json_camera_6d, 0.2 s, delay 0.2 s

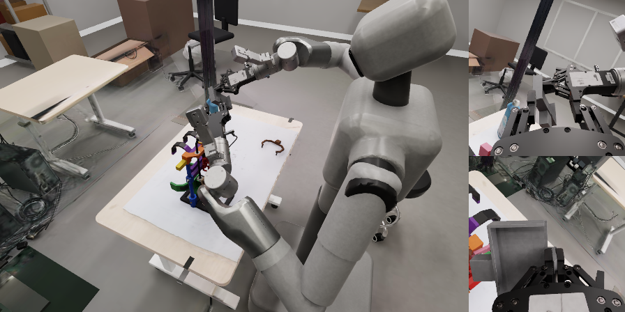R -55 -240 895, -91 31 28, -22 -93 29, 4. L -62 -150 762, -13 -85 51, 91 -30 -28, 37. Camera 844, 0 -72 -69
{"right": {"position": [-0.055, -0.240, 0.895], "rotation": [-0.348, -0.206, -0.914, -0.223, -0.929, 0.295], "gripper": 0.004}, "left": {"position": [-0.062, -0.150, 0.762], "rotation": [-0.391, -0.427, -0.815, 0.911, -0.303, -0.279], "gripper": 0.037}}

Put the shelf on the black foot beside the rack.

{"right": {"position": [-0.070, -0.252, 0.833], "rotation": [-0.179, -0.117, -0.977, -0.284, -0.944, 0.165], "gripper": 0.000}, "left": {"position": [-0.062, -0.150, 0.761], "rotation": [-0.390, -0.428, -0.815, 0.912, -0.303, -0.277], "gripper": 0.038}}
